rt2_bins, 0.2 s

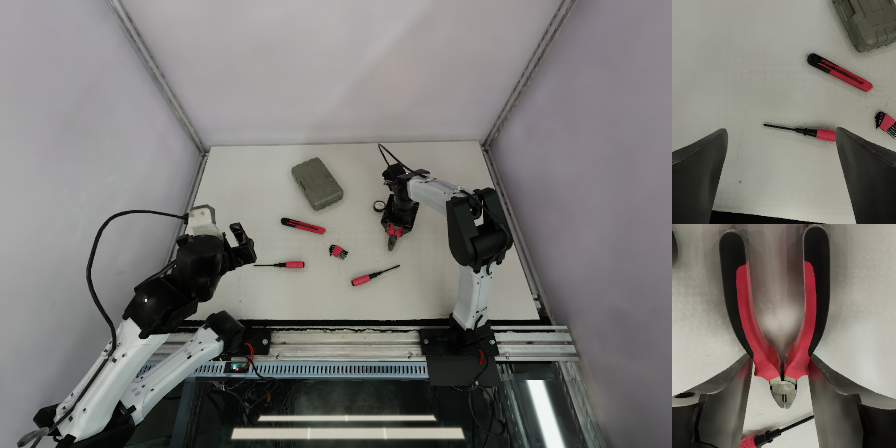R 346 -169 17, 15 -6 -99, -34 -94 1, 45. L 189 273 229, 88 8 -47, 16 -98 14, 88. Camera -120 2 851, 51 2 -86, 0 -100 -3

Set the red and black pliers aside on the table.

0 123 125 152 127 129 115 255 128 128 128 128 128 128 0
